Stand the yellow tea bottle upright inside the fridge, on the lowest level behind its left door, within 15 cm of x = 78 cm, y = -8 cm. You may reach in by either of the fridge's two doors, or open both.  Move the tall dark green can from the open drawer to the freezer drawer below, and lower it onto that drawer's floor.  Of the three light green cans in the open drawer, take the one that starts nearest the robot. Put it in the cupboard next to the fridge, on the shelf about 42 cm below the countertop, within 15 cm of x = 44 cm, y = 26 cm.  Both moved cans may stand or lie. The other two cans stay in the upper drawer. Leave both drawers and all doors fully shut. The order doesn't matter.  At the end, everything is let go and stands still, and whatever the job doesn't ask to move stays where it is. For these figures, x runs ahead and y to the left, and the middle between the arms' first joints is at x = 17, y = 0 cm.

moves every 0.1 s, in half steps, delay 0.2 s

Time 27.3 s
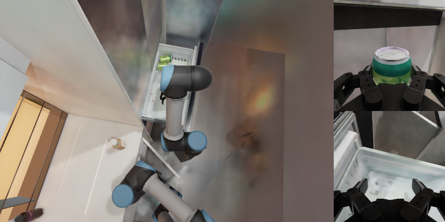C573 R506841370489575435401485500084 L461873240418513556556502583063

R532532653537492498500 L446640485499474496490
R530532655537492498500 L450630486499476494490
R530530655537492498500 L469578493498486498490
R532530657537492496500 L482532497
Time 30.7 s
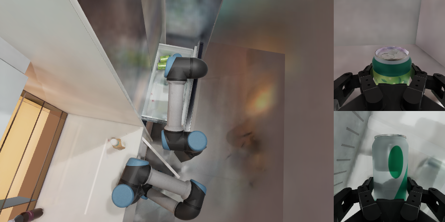C573 R521882446499600493402498479060 L416911254405518525526500597063

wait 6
L500502500
L500504500
L500506500
L500506500
L500506500
L498506502
L498508502
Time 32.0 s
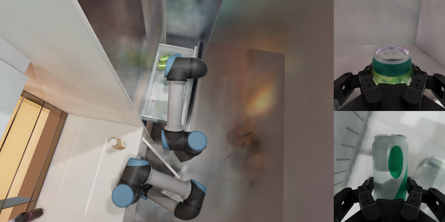C573 R521882446499600493402498479060 L417912254405518525526500597063

L498506502
L498506500
L498506500
L498508500
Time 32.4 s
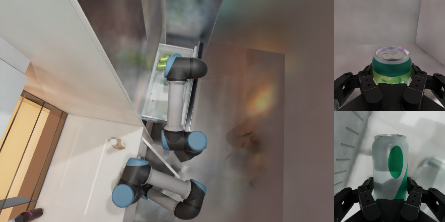C573 R521882446499600493402498479060 L417912254405518525526500597063

L500506502
L498506502
L498508502
L500510500
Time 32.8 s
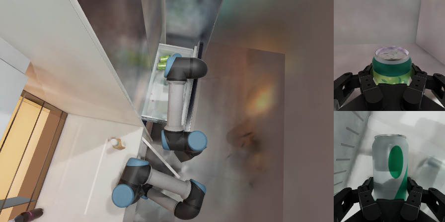C573 R521882446499600493402498479060 L416913254405518525526500597063

L500508500
L500506500
L498508500
L498508500
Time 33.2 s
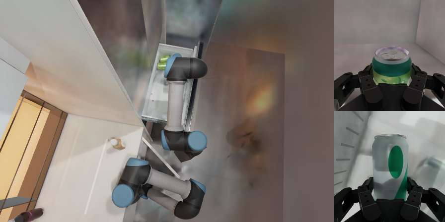C573 R521882446499600493402498479060 L417914254405518525526500597063

L498506500
L500506500
L500508502
L500510502
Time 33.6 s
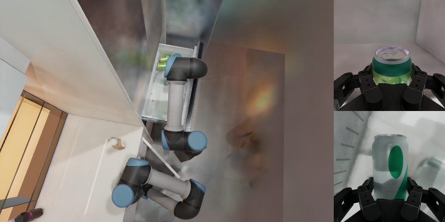C573 R521882446499600493402498479060 L416915254405518525526500597063

L500500500
L500500500
hold
L500506500
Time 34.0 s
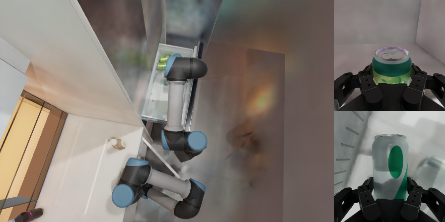C573 R521882446499600493402498479060 L416914254405517525526500597063

L500504500
L500504500
hold
hold
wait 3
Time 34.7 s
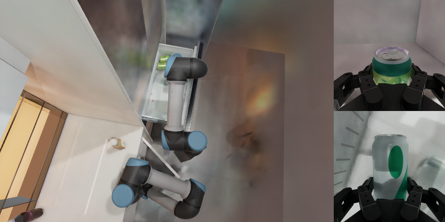C573 R521883446499600493402498479060 L416914254405518525526500597063

hold
R500478502 L500500500500500502522
R501452506 L500500500500500502522
R500432500 L500500500500500500522
R499426494500500500490 L500500500500500500517
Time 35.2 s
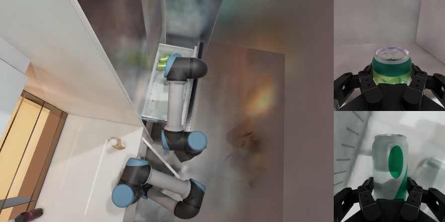C573 R521881446499600493402498479060 L416914254405517525526500597066

R495424471494502501490 L542492489500500500506
R492422458488504502490 L587484477
R488432435481504503490 L620480458500506500500
R487440427479504503490 L620480446500514502500
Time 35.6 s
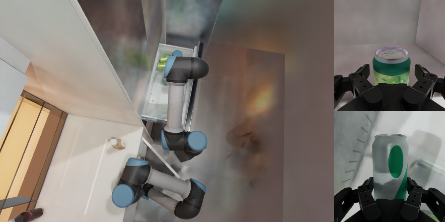C573 R521869442499599489402497480060 L420914253405516525526500597085

R484448412477504502490 L622480430499518504492
R482450410475506502490 L626482419499516504492
R481454406475506502490 L629482413498512502488
R482458408475506504490 L629482413498510502495
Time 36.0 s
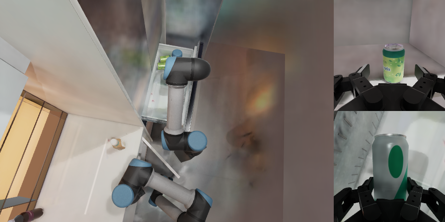C573 R518860428497597475402492483060 L442910243407514533533501594081

R482458408475504504490 L631480416498506502492
R482460408475504502490 L631480416498502502495
R482460408475504502490 L634480420498500502489
R482460408475506502490 L636480422496502501492
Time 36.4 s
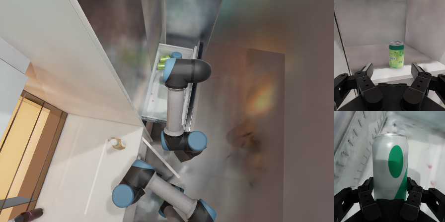C573 R515854410494591459401488488060 L465906228408513538538502592071

R482460408473506502490 L642478436498502502484
R483460406473506502490 L645476444498500502490
R483460406473504502490 L650476471500500500483
R480460408475504502490 L652476490498500500491
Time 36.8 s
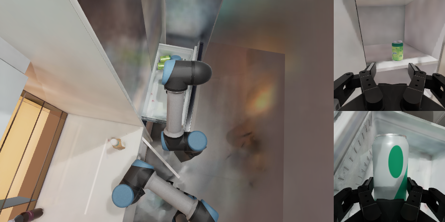C573 R511848392491582444401485493060 L489902215408511538539504592057

R480460408476504500490 L650474522500500500483
R481460406474506500490 L643472541502500500490
R483460406474506500490 L632472572504500501482
R483460406473504502490 L620474588504500501490
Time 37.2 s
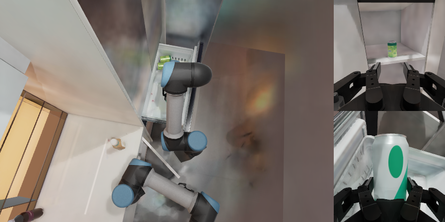C573 R508841375489571431401483499060 L516898214408511538539504592040

R483462406473504502490 L589476613506500501491
R481462406473504502490 L562478629506500501500
R481462406474506500490 L490486614
R481462406472504500490 L437492587
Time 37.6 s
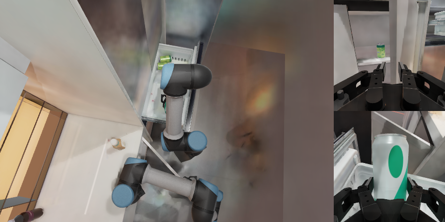C573 R505835357486557419402483504060 L536893231408509539539501592025

R481466404472504498490 L420496534
R481468404472504500490 L447496504
R481472402472504498490 L466498474500496500500
R481472404470504497490 L464498470500492500500
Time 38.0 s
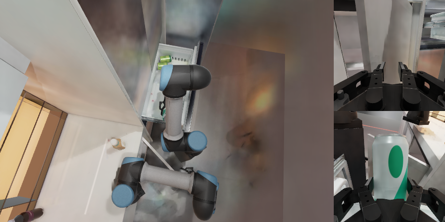C573 R501829339485542410402485510060 L527892244408508539539500592025

R479478402470504495490 L459498463500490500500
R480482400470504497490 L454498460500488498500
R480486398470504495490 L439496450500486498500
R482486398468502495490 L426496442500482498500
